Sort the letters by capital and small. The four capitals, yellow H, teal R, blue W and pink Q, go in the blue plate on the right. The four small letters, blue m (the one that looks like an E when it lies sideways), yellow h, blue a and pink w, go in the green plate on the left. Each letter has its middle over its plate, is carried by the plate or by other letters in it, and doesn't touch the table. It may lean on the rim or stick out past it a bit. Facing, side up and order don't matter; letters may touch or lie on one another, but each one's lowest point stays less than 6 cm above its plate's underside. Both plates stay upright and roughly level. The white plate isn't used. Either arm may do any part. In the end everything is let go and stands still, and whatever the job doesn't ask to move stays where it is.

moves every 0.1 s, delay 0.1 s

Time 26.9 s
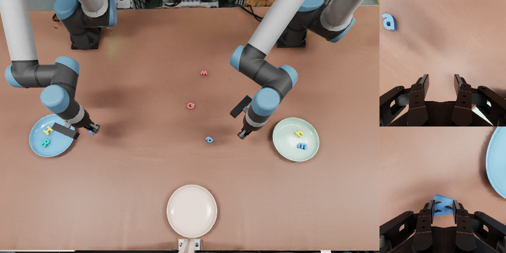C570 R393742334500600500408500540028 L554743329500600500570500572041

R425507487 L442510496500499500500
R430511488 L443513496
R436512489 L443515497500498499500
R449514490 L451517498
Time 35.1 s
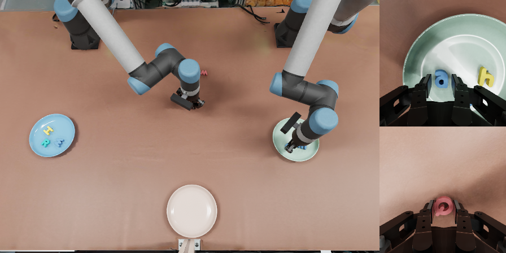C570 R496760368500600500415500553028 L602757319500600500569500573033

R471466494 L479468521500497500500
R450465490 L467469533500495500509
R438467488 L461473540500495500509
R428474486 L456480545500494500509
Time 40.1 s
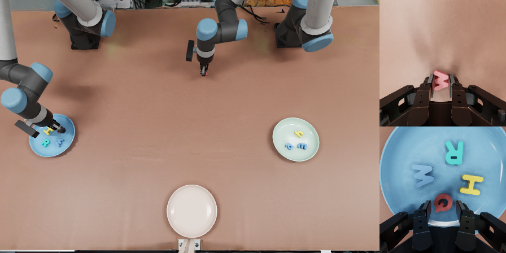C570 R349757341500600500415500553041 L513759412500600500514500599021

R502461503 L522468480
R504456506499500500540 L536468466
R505456508499500500540 L546471459
R508460511499500500540 L553478453
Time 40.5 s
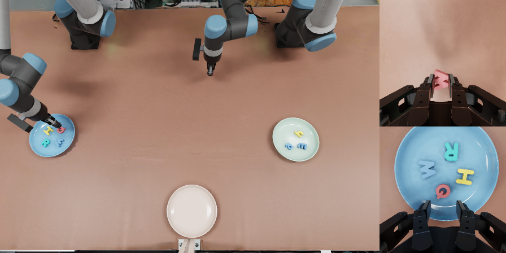C570 R350744343500600501415500553047 L522748404500600500514500599021

R509462513500500500533 L555482453
R508473511500500500521 L556488452
R506481509499500500510 L556490452
R503491504 L556494451
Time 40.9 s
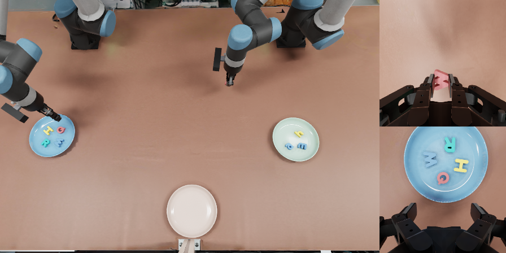C570 R353733347500600501415500553085 L541742386500600500514500599021

R502495502 L556496452
R501498500 L556498452
R501498500 L555499451
L555501451
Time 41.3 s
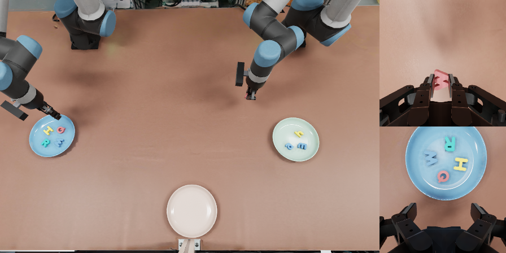C570 R353731348500600500415500553085 L562741369500600500514500599021

L555503451
L555506452
L555508451
L551511454
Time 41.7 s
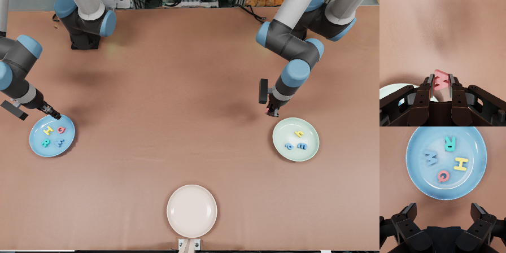C570 R353731348500600500415500553085 L582742351500600500514500599021

L548513456
L537515465
L530516471
L517515483
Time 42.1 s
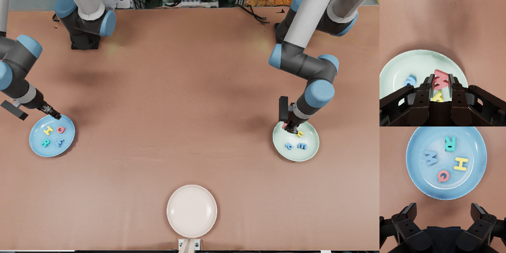C570 R353731348500600500415500553085 L598747337500600500514500599021

L510513490
L503507497
L501503498
hold
